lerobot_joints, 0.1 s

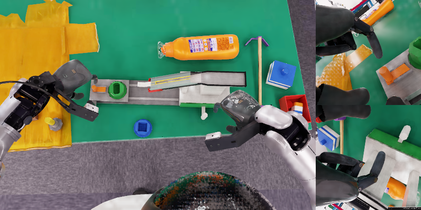R joints -14 -35 29 -116 43 50 4, 314 -193 133, -1 17 -99, 84 54 9, 53, tips 25 112 132, 35 138 156, 23 95 76, -2 102 77, -25 106 74. L joints -43 37 -58 -69 -49 -12 -25, 436 244 76, 7 -7 -99, -72 69 -10, 50, tips 48 -117 123, 49 -142 150, 20 -97 66, 0 -104 68, -17 -108 66. Camera 145 9 985, 24 0 -97, -1 -100 0
{"right_j1.pos": -13.6, "right_j2.pos": -34.8, "right_j3.pos": 29.2, "right_j4.pos": -116.4, "right_j5.pos": 43.3, "right_j6.pos": 49.8, "right_j7.pos": 4.2, "right_grip.pos": 52, "right_thumb_x.pos": 25.3, "right_thumb_y.pos": 112.1, "right_thumb_z.pos": 132.5, "right_index_x.pos": 35.4, "right_index_y.pos": 138.4, "right_index_z.pos": 155.9, "right_middle_x.pos": 22.7, "right_middle_y.pos": 95.4, "right_middle_z.pos": 75.8, "right_ring_x.pos": -2.4, "right_ring_y.pos": 101.6, "right_ring_z.pos": 77.5, "right_little_x.pos": -24.8, "right_little_y.pos": 105.6, "right_little_z.pos": 74.0, "left_j1.pos": -43.1, "left_j2.pos": 36.9, "left_j3.pos": -58.2, "left_j4.pos": -69.0, "left_j5.pos": -49.1, "left_j6.pos": -11.8, "left_j7.pos": -25.1, "left_grip.pos": 50, "left_thumb_x.pos": 48.5, "left_thumb_y.pos": -117.0, "left_thumb_z.pos": 123.1, "left_index_x.pos": 49.2, "left_index_y.pos": -141.9, "left_index_z.pos": 150.0, "left_middle_x.pos": 20.3, "left_middle_y.pos": -97.4, "left_middle_z.pos": 66.0, "left_ring_x.pos": 0.2, "left_ring_y.pos": -104.3, "left_ring_z.pos": 67.6, "left_little_x.pos": -16.5, "left_little_y.pos": -108.3, "left_little_z.pos": 65.7}

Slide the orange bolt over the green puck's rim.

{"right_j1.pos": -13.6, "right_j2.pos": -34.8, "right_j3.pos": 29.2, "right_j4.pos": -116.4, "right_j5.pos": 43.3, "right_j6.pos": 49.8, "right_j7.pos": 4.2, "right_grip.pos": 51, "right_thumb_x.pos": 25.2, "right_thumb_y.pos": 111.5, "right_thumb_z.pos": 133.1, "right_index_x.pos": 35.4, "right_index_y.pos": 138.4, "right_index_z.pos": 155.9, "right_middle_x.pos": 22.7, "right_middle_y.pos": 95.4, "right_middle_z.pos": 75.8, "right_ring_x.pos": -2.4, "right_ring_y.pos": 101.6, "right_ring_z.pos": 77.4, "right_little_x.pos": -24.8, "right_little_y.pos": 105.6, "right_little_z.pos": 74.0, "left_j1.pos": -43.9, "left_j2.pos": 32.4, "left_j3.pos": -59.3, "left_j4.pos": -61.3, "left_j5.pos": -50.6, "left_j6.pos": -8.3, "left_j7.pos": -26.4, "left_grip.pos": 33, "left_thumb_x.pos": 46.0, "left_thumb_y.pos": -125.5, "left_thumb_z.pos": 111.8, "left_index_x.pos": 48.0, "left_index_y.pos": -133.7, "left_index_z.pos": 147.7, "left_middle_x.pos": 20.3, "left_middle_y.pos": -97.4, "left_middle_z.pos": 66.0, "left_ring_x.pos": 0.2, "left_ring_y.pos": -104.3, "left_ring_z.pos": 67.5, "left_little_x.pos": -16.5, "left_little_y.pos": -108.3, "left_little_z.pos": 65.7}
